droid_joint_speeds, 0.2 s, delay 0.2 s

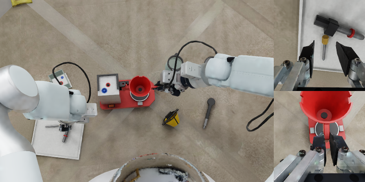R joints 16 51 -100 79 58 7 -20, 440 -78 153, 10 64 -76, 99 -15 0, 8. L joints -20 -75 129 -76 -66 32 8, 368 279 36, 1 29 -96, -100 5 1, 33. Camera 102 24 1435, 25 -3 -97, -11 -99 0

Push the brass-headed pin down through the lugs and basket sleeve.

[0.00, 0.03, 0.01, -0.05, 0.02, 0.00, -0.03, 1.00, 0.05, -0.04, 0.06, 0.08, -0.04, -0.06, -0.01, 0.64]
